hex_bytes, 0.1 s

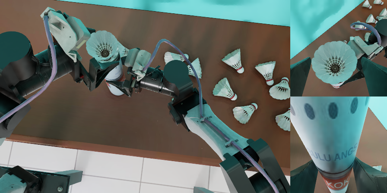R -87 782 233, -95 6 30, 30 -1 95, 57. L -91 599 232, 79 26 56, 59 -2 -81, 87. Camera 961, 0 98 20, 100 0 0

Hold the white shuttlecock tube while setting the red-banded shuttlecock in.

8008008008008008006138037FB7DC800800800001
